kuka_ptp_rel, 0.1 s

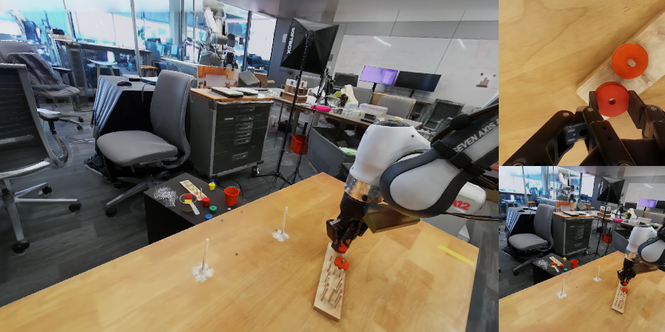R joints -7 50 4 -108 -11 158 24, 601 -21 43, -1 0 -100, 32 95 -1, 36. Camera 447 486 466, 67 -59 -44, -61 -78 12

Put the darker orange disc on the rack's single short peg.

PTP_REL {A1 0.01, A2 0.11, A3 -0.02, A4 0.05, A5 -0.02, A6 0.07, A7 0.01}
GRIP(0.0)
